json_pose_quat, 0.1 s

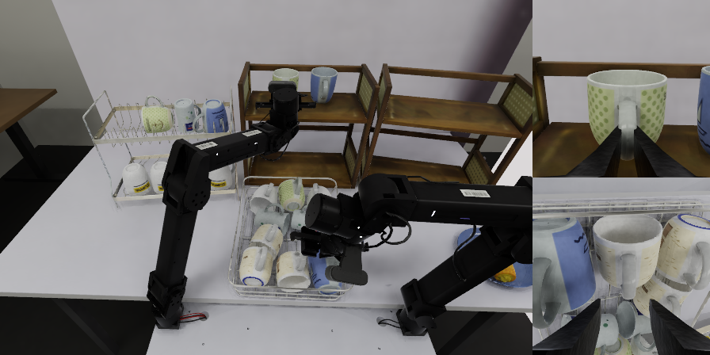R 62 -46 159, 27 32 -91, -6 95 32, 38. L 513 12 338, 100 -1 9, -1 -100 0, 13. Camera -322 50 704, 76 2 -65, 2 -100 0
{"right": {"position": [0.062, -0.046, 0.159], "rotation": [0.140, -0.006, 0.976, 0.165], "gripper": 0.038}, "left": {"position": [0.513, 0.012, 0.338], "rotation": [0.007, 0.675, -0.003, 0.738], "gripper": 0.013}}

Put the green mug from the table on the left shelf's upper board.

{"right": {"position": [0.062, -0.047, 0.159], "rotation": [0.141, -0.006, 0.976, 0.164]}, "left": {"position": [0.514, 0.009, 0.332], "rotation": [0.012, 0.676, -0.009, 0.737], "gripper": 0.035}}
